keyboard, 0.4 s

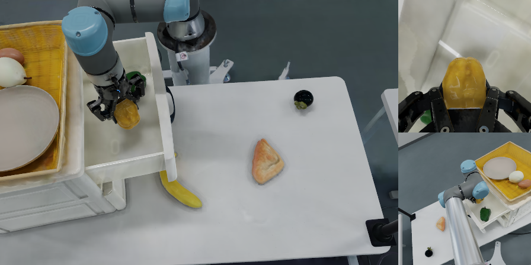R -223 736 443, -1 100 0, -80 -1 -60, 61. Camera 984, -4 89 46, 100 4 0

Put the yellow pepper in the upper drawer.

> f14 z17
